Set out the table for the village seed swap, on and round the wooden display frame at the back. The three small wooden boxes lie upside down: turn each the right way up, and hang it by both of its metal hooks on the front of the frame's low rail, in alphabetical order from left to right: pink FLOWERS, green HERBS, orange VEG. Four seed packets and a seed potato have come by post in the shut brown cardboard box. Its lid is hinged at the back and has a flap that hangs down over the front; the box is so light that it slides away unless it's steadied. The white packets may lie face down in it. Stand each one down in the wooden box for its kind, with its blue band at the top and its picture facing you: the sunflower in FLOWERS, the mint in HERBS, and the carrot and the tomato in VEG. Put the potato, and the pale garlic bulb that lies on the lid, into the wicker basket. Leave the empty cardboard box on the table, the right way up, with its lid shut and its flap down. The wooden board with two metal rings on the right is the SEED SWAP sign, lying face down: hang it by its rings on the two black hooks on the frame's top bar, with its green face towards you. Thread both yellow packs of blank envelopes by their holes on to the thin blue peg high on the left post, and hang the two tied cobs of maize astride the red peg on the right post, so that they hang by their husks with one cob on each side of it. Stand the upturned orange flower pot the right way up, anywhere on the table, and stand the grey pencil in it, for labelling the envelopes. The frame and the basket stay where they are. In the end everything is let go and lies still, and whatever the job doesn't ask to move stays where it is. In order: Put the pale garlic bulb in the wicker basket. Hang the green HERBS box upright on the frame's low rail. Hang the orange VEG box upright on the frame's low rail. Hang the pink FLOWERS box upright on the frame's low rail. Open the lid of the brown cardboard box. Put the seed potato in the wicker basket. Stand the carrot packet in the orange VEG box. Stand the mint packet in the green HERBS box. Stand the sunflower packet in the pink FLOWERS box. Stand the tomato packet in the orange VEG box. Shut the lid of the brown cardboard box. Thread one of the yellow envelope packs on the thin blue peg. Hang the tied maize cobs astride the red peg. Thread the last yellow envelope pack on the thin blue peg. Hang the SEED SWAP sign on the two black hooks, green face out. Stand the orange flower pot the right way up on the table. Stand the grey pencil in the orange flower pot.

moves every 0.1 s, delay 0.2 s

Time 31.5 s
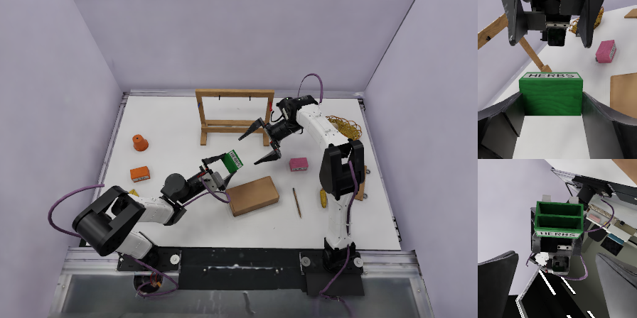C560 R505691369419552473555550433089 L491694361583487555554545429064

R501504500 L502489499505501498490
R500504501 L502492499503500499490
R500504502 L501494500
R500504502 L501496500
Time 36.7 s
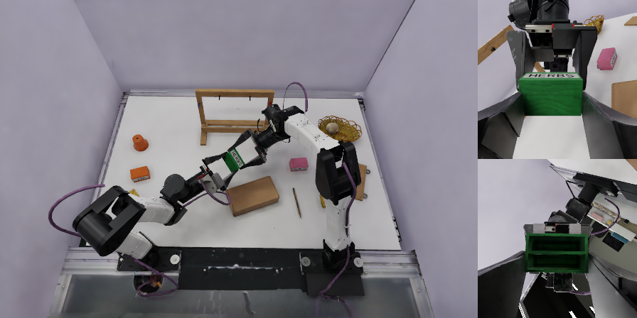C560 R494696364419550470555548432064 L492691360583483553554548431064

L500500500500500500524
L500500500500500500524
L500500499500500500521
L499500499
R505496502 L493502495
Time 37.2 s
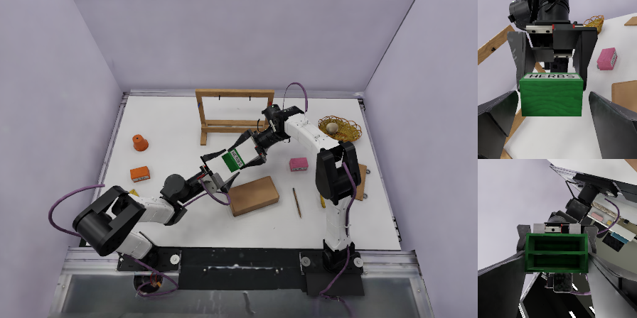C560 R494696364419550470555549432064 L492691360583483553554548431086

R511493504 L486503492
R512494507505500496490 L474506486498499500500
R511494509511499493490 L464504483496497499500
R509495511511500493490 L472500486497498499500
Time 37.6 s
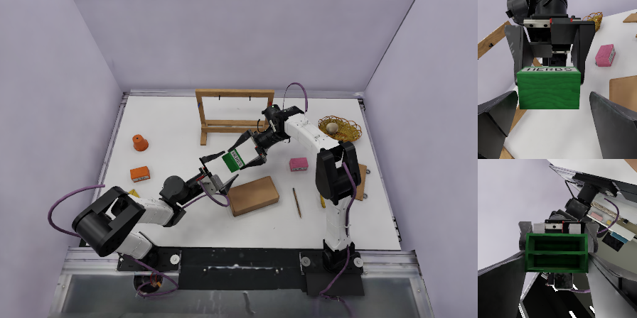C560 R495696364419551469556548432064 L490693359583484554554547430086

R507498512515500490490 L476506492490496499500
R506500512519500487490 L478516500482494501500
R504500512523500485490 L471526503474489502500
R503498513526499484490 L467529505471487502500
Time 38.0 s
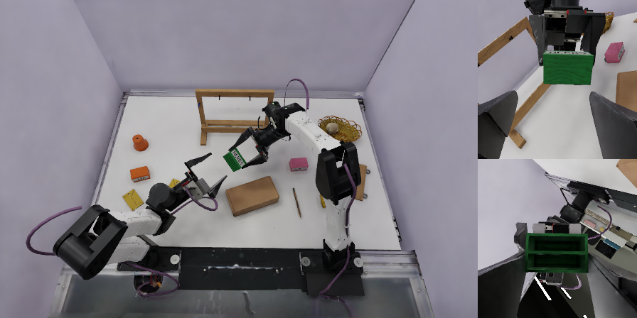C560 R496696365423558473559549437064 L480690356579481559560546434086

R501497512528498483490 L466536506468485503500
R500498514529498483490 L465542509465484504500
R501500517529499483490 L465540509465483503500
R502500519530500483490 L464533508467483502500
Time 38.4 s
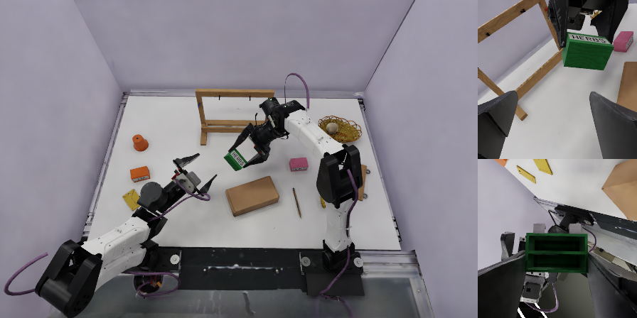C560 R496698366433573484568550446064 L471692358571492570568534435086

R502500522531500483490 L464530506468483501500
R502499524531499483490 L464529505468483501500
R502500526531500482490 L464528503469484501500
R502502529530500482490 L464525501470484500500
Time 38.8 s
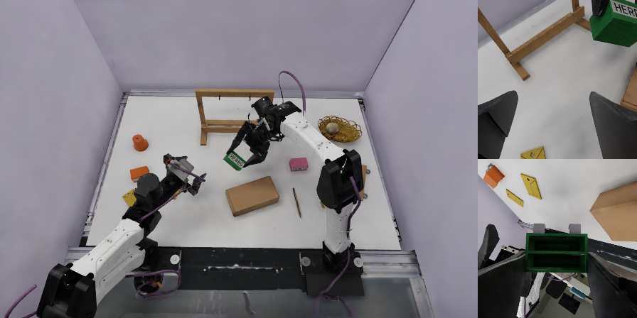C560 R496699367446584499577549459064 L460699361557513581579519441086

R502502534531500482490 L464524500471484500500
R503501538532500483490 L466524499471484499500
R503501543533500483490 L466522499472484499500
R503503547533501483490 L466522499472484499500
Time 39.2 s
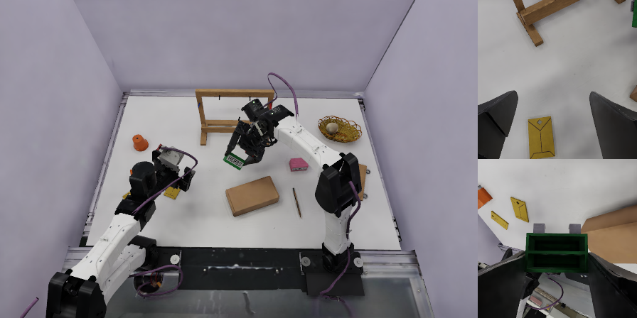C560 R495703370460590516586543471064 L448704364542534584588507453086

R503505549532501482490 L466520498472484499500
R503509550531501481490 L466517498473483499500
R503514551530501480490 L466516498474483499500
R503520552529502479490 L466516497474483499500
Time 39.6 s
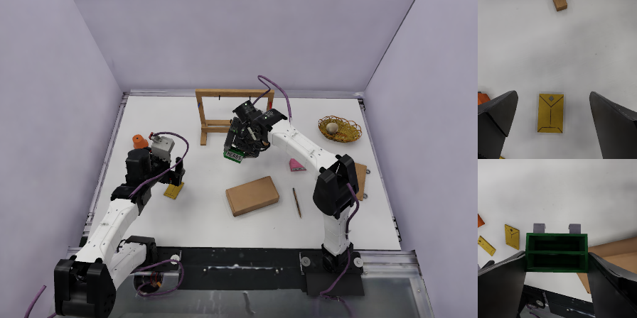C560 R494704379471588538591537483064 L437710366528555579595498468086

R503522551529502479490 L466517495474483499500
R504522550529502479490 L466515495474483498500
R504519550529502479490 L467514495475483498500
R503516551530502480490 L466514494475483498500
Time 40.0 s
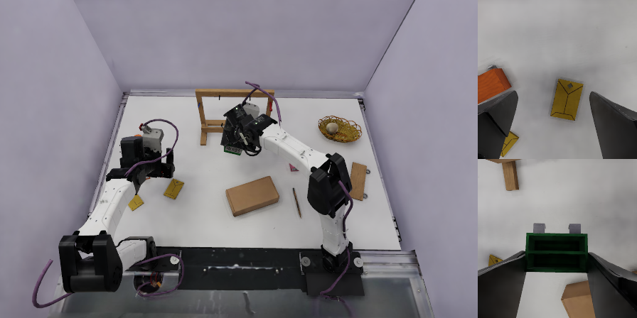C560 R493708388483580557596525493064 L426714368514572567599493486086

R503516551529503481490 L467514493474482499500
R504517549528503481490 L467514492474482499500
R504510539522504486490 L479509491480487499500
R505511534517504490490 L480508489482488499500
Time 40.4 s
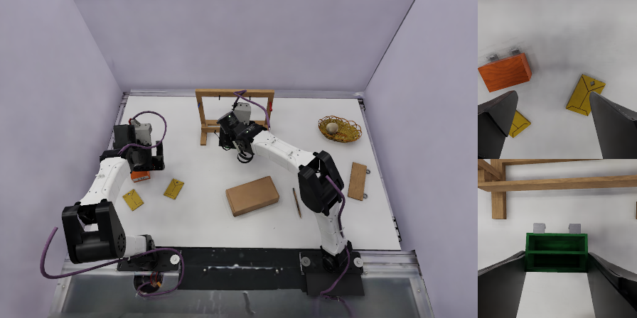C560 R493714398493568573599511499064 L415719370504586551600493505086

R505510530513504493490 L483506487483489498500
R505512528510505495490 L481505491483488498500
R507514524507505495490 L486505491486490498500
R509511520506505495490 L490504489487492499500
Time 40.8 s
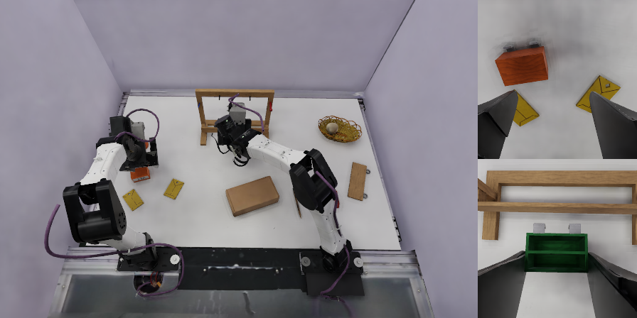C560 R492718405497559581600504501064 L408721371498592538598495517086

R508505518506505496490 L492502488488493499500
R509501518507505497490 L491501490489493499500
R509502517506505497490 L490501491489493498500
R510503517506506497490 L491502490489493498500
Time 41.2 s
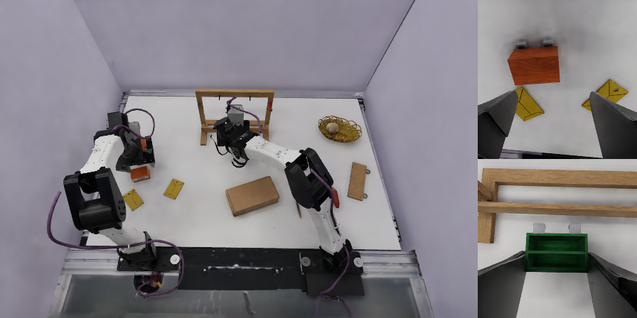C560 R491721406497558581600502502064 L404723371495596529597497524086

R511505516505506496490 L493501490491494498500
R512505515504506496490 L495500490491494498500
R512505515504506496490 L496500489492494498500
R511503515504506496490 L497499490493495498500
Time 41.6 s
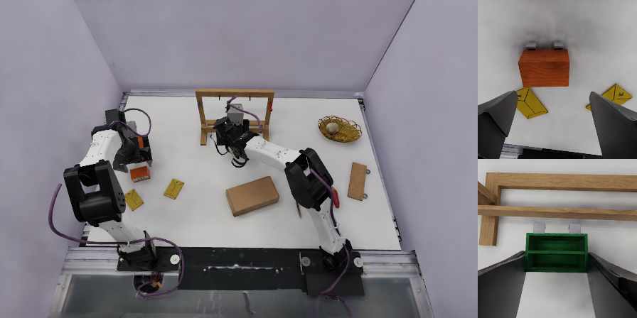C560 R491721407496557582600503502064 L401724371494597524596499528086

R511503515505506496490 L498499490494496498500
R510502514504505497490 L500498490494497498500
R507496512504504499490 L501497491495498498500
R504490509504503500490 L501497491495498499500
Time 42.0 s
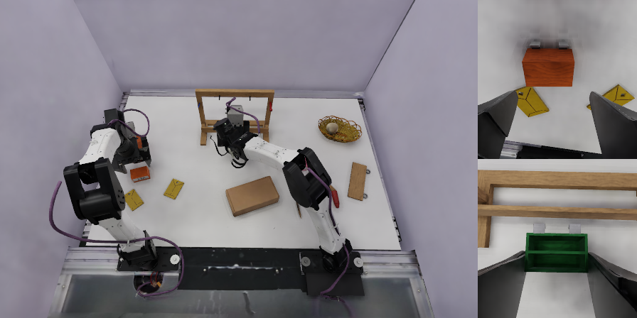C560 R492724408500557582600500500064 L400725371494598521595500531086

R499489506503501501490 L501498491495498499500
R497493502 L501498492496498499500
R497498499 L501499494497499499500
R498501498 L500500495
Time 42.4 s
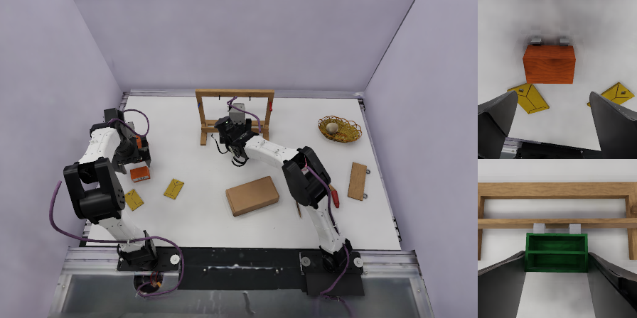C560 R494722411503554584600499497064 L400724370494598519595500532086

R499501497 L500500498
R499501497
R499501498
R499501498
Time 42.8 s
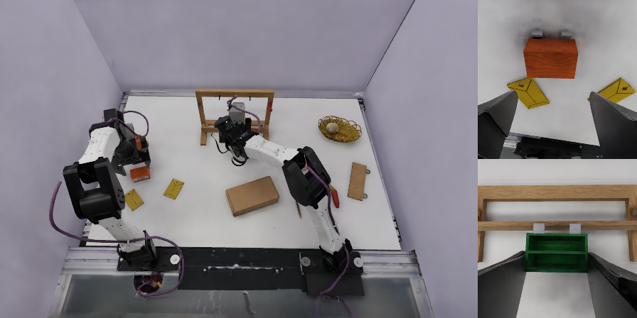C560 R494722411503554584600499497064 L400724368494599516595500533086

R499501498
R499501498
R499501498
R499501498
R499501498
R499501498
R499501498
R500501498
hold
R500500501
R499499502
R499498504
R497497506
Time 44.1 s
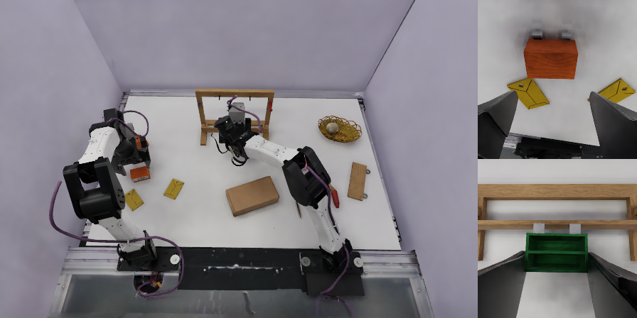C560 R494722411503555584600499497064 L400724369494599516595500533086

R497497507
R498499507
R499504505
R500506504
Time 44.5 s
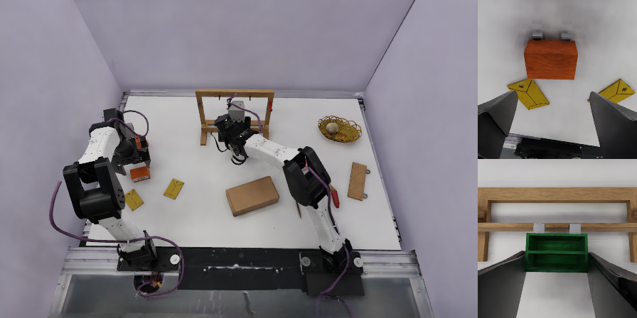C560 R493720412502554584600500498064 L400724369494598516595500533086

R501506504
R501506504
R501505504
R501504504
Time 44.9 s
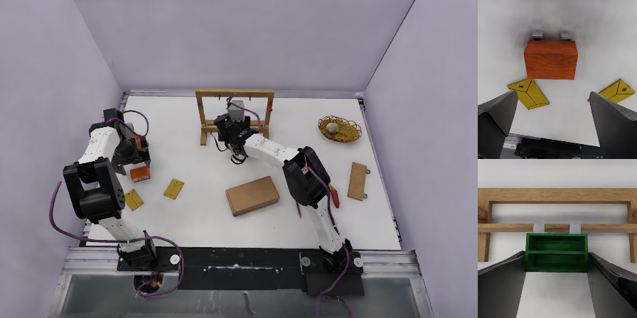C560 R493720412502554584600500498064 L400724369494598516595500533086

R501503503
R501500502
R502499502
R501499501
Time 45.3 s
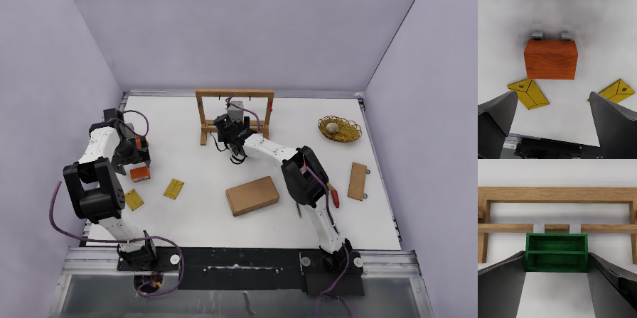C560 R493721412502555584600499498064 L400724369494598516595500533086

hold
hold
hold
hold
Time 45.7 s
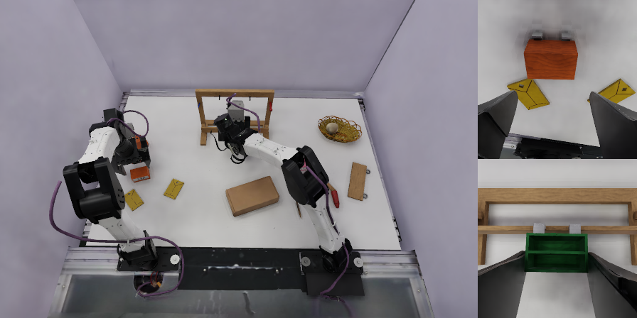C560 R493722413503555584600499498064 L400724369494598516595500533086

R500501500
R500502501
R500504502
R500505503
R500507503
R500507504
R500507504
R499507504
R499507504
R499509503
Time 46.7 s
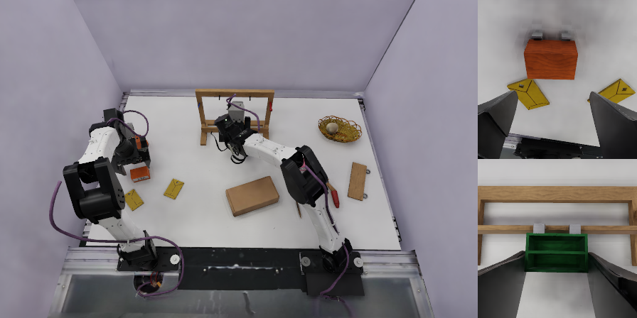C560 R494723413503555583600498497064 L400724369494598516595500533086

R499510502
R499511501
R500511500
R501512500
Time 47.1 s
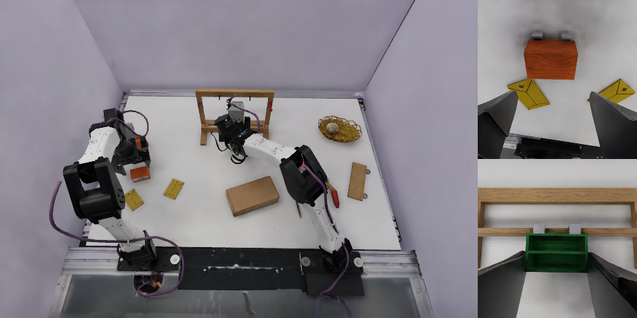C560 R493724414503555584600499497064 L400724369494598516595500533086

R501511499
R502511498
R502511498
R502511498
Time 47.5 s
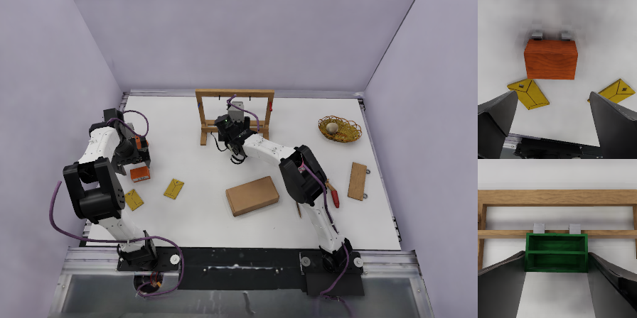C560 R493724415502554584600500497064 L400724369494598516595500533086

R502511497
R502511497
R502509498
R502506498
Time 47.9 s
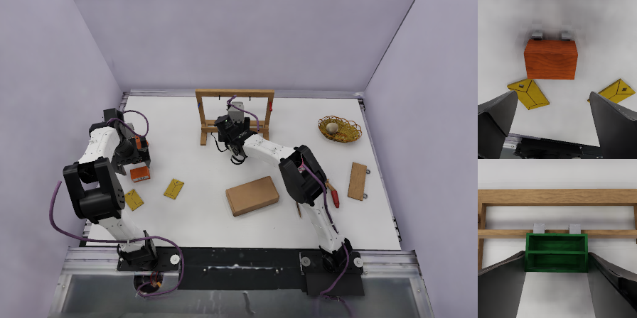C560 R493725414502554584600500498064 L400724369494598516595500533086

R501503498
R501501498
hold
hold
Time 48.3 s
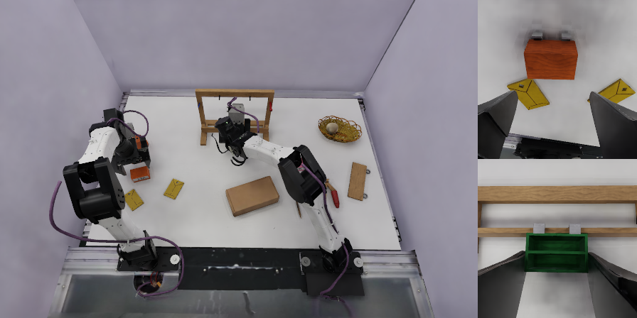C560 R493727414502554584600500497064 L400724369494598516595500533086

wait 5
R500500499500500500516 L498506503
R500500499500500500516 L496511507500502500500
R500500498500500500514 L494525511
R499497500 L493536514
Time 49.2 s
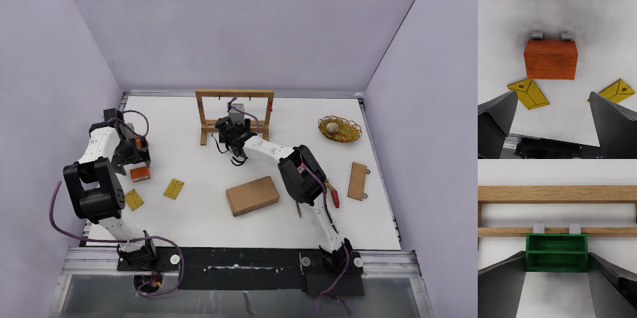C560 R493727414502554584600499497071 L400725369494599516595500533086

R498495501 L493529511
R498490497 L495524506
R498485492 L496518503
R498479486 L496513502
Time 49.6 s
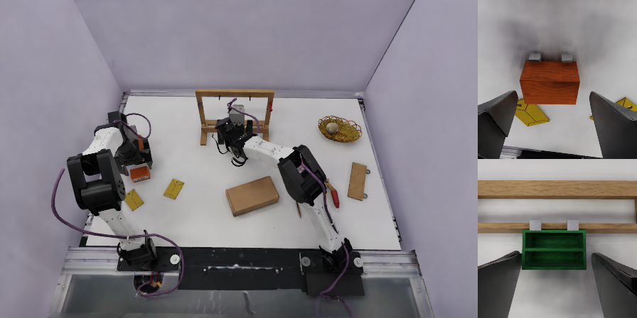C560 R494728414503555583600498498078 L399733372495599515595500531086

R498470483 L497511499
R496462482503501503500 L498508497
R495465487504501503500 L498506496
R497471489504502502500 L498506496
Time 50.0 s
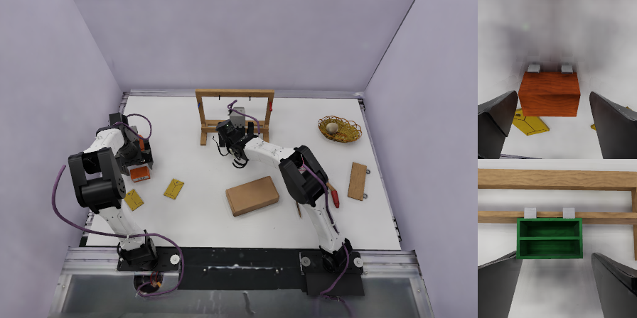C560 R495728410503557582600497498078 L399735374494598517595500531086

R500478491503502501500 L498506495
R502481490502503501500 L498505495
R501478490503502501500 L499503497
R500475491504503502500
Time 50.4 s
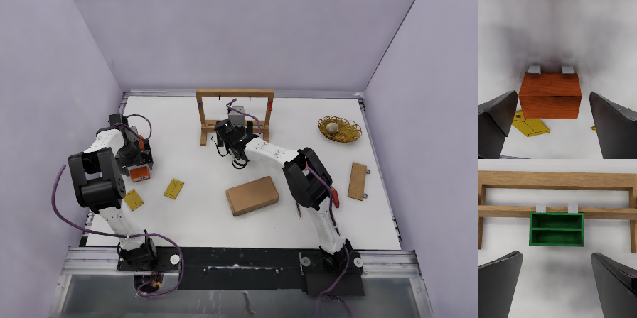C560 R494724407502557582600498499078 L399736373494598517595500531086

R499474493504502502500
R499476494504503502500
R500478494504503501500
R501480495504503501500
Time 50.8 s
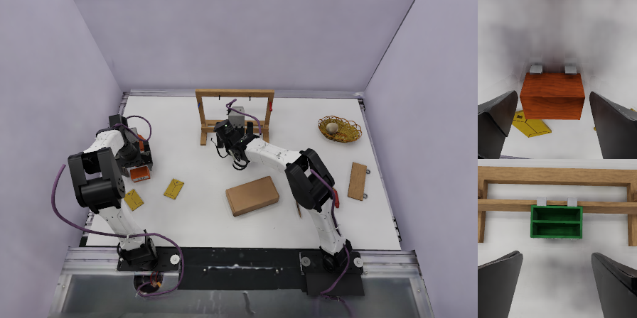C560 R494722405501557582600498500078 L398737373494598517595501531086

R500480496504503501500
R501481498504503501500
R501481499504503501500
R500481499505502502500
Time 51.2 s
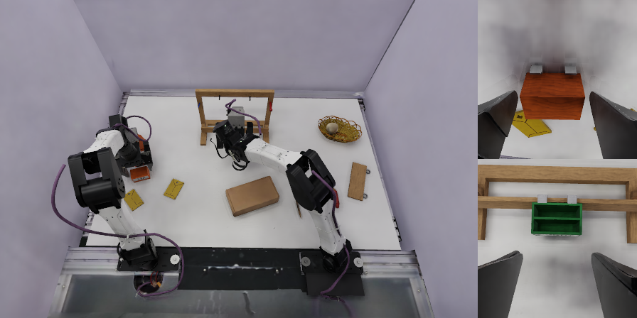C560 R494721404502558582600498499078 L398737373494598517595501531086

R500481500505502502500
R499482500505502502500
R498487501504502502500
R498495502
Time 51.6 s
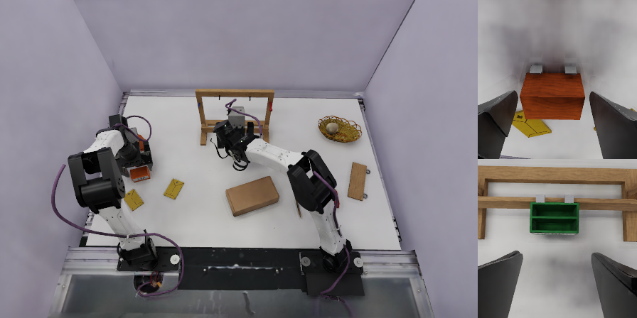C560 R494718403503557582600498498078 L398737373494598517595501531086

R499500502
R499501502
R498501502
R499502502
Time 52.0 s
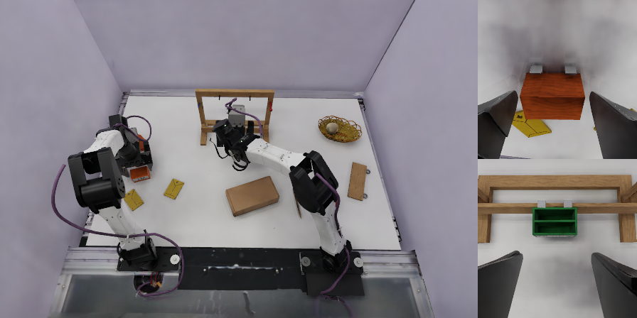C560 R494716403503554584600499497078 L398737373494598517595501531086

R499502501
R499502501
R500502501
R500503501
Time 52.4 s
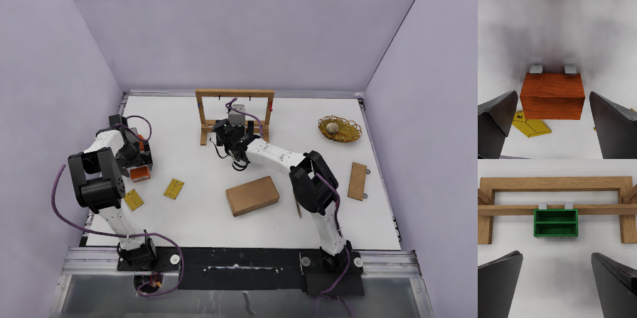C560 R494715403503554584600499497078 L398737373494598517595501531086

R500503501
R500502500
R500502501
R500502500
R500502501
R500502500
R500502500
R499502500
R500500497499499503500 L500500500500501500463
R502498495499499507500 L500500500500501500463
R504493488498499515500 L500493499500501500473
R506488481497498521500 L500485499500501500487
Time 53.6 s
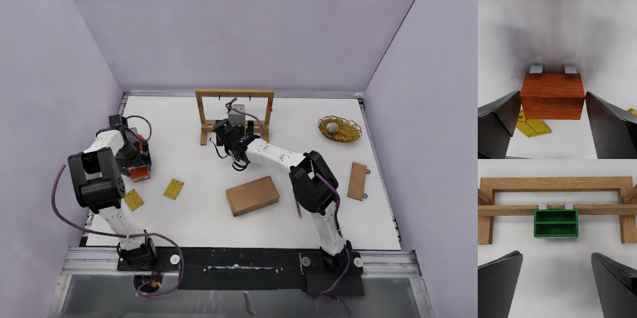C560 R494716403503554584600500497078 L398737373494598517595501531070

R508475480498498527500 L510474499501501495487
R506465483500499532500 L520463502503501491487
R501470490501499526500 L519465505505501492490
R499477489500498524500 L528465505506501487490
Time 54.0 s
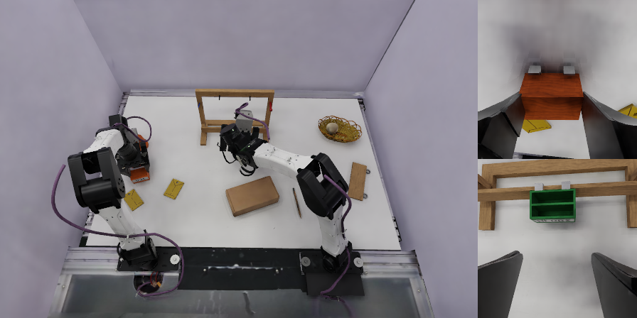C560 R497716397495557582599513497078 L399736372496599514595499531064

R498482487499498523500 L537467505507501483490
R502488485498498520500 L539470505506501483490
R504481485499498522500 L545469507507501481490
R503475486500498525500 L548466508508500479490
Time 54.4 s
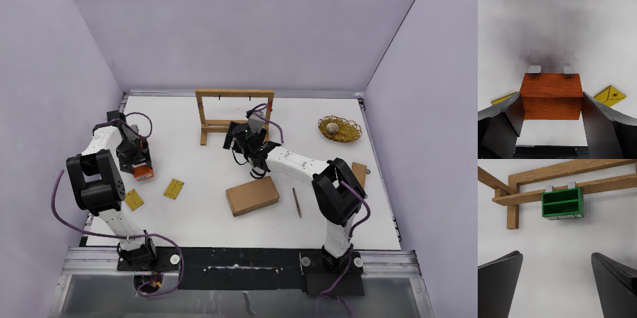C560 R498712394483555582594533497078 L405730372507599515595488530064

R502478487500498522500 L543468508508500481490
R502478486500498523505 L545466508509500479490
R501478485500497524505 L547465508509500478490
R502482485499497521500 L543467507508500480490
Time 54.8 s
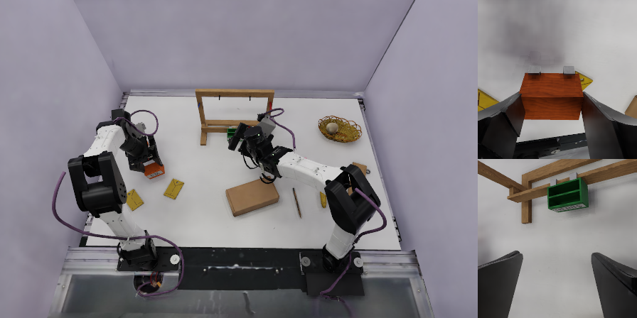C560 R500708390474552581587550496079 L416726373523596518591472530064

R503479485499497523500 L547466506508501479490
R502476485500497524500 L549466506508501477490
R502480485500497522500 L544469505508501479490
R502479484500497522500 L546469505508501478490
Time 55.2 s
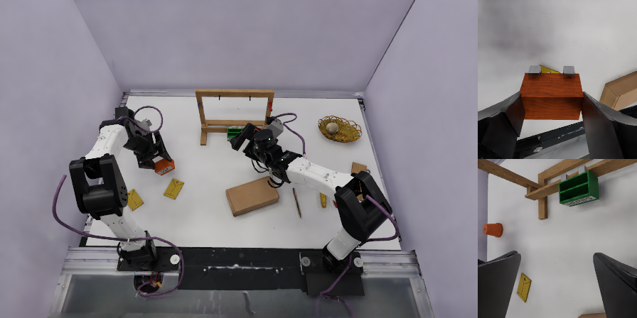C560 R501705386464548580576565495083 L427721374539590521585456529064

R502477484500497524500 L548468505508500477490
R502480484500497521500 L544470505508501478490
R504478484500497523500 L547467505509501477490
R503476483500497524500 L548465506509501476490
